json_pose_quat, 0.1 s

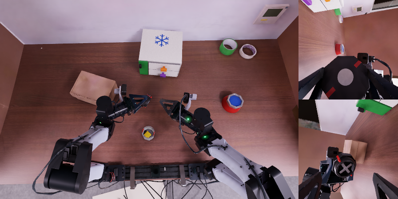R 280 -37 184, 63 76 -19, 7 -29 -96, 74. L 306 53 173, 41 -90 -11, -6 -15 99, 58. Camera 29 34 894, 36 -1 -93, -2 -100 0
{"right": {"position": [0.280, -0.037, 0.184], "rotation": [0.571, -0.750, 0.174, -0.286], "gripper": 0.074}, "left": {"position": [0.306, 0.053, 0.173], "rotation": [0.642, 0.736, 0.113, 0.180], "gripper": 0.058}}

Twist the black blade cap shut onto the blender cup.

{"right": {"position": [0.267, -0.034, 0.169], "rotation": [0.536, -0.791, 0.056, -0.291], "gripper": 0.075}, "left": {"position": [0.296, 0.065, 0.184], "rotation": [0.615, 0.752, -0.025, 0.235], "gripper": 0.040}}
